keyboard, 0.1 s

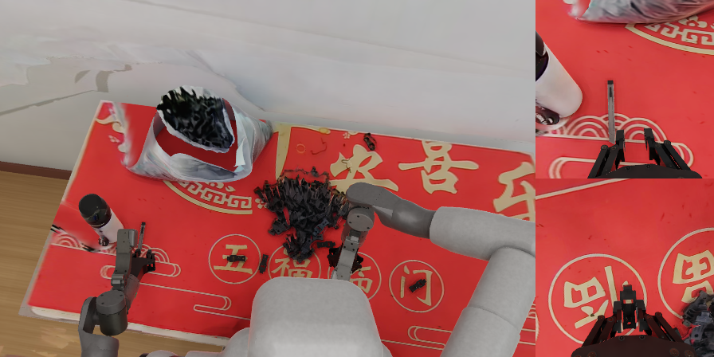R 194 1182 345, -8 96 -26, -95 0 31, 17. L -324 1162 385, 1 67 74, 100 1 -2, 24. Camera 1239, 0 89 46, 100 0 0

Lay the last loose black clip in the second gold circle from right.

R> d10 f11 w2 e1 l1 x17
